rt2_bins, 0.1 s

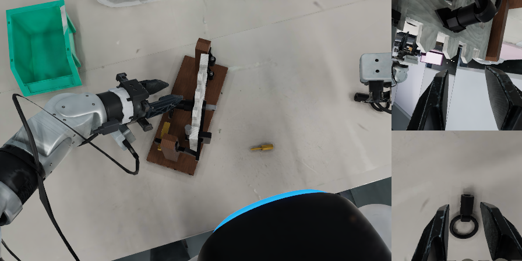R 235 -357 63, 14 22 -97, 92 -38 5, 29. L 312 23 158, 21 -83 -52, 92 35 -18, 32. Camera 91 48 675, 27 -8 -96, -30 -95 0

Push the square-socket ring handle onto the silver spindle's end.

0 126 124 123 127 134 125 162 129 130 127 136 122 104 155
